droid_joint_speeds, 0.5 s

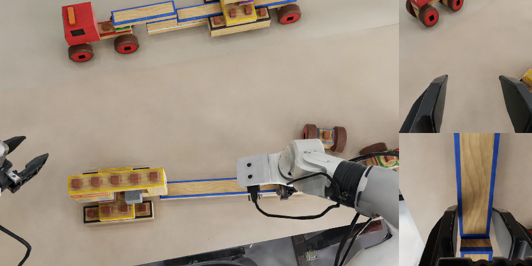R joints -106 -69 109 -20 49 46 41, 249 -154 49, -2 1 -100, 100 -4 -2, 31. L joints -48 90 -58 27 -75 0 -54, 337 285 119, 65 -56 -51, -65 -76 0, 49. Camera 70 17 929, 31 -3 -95, -10 -100 0

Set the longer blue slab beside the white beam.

[0.02, 0.01, 0.01, 0.02, -0.01, -0.02, -0.02, 1.00, 0.00, 0.00, 0.00, 0.00, 0.00, 0.00, 0.00, 0.39]
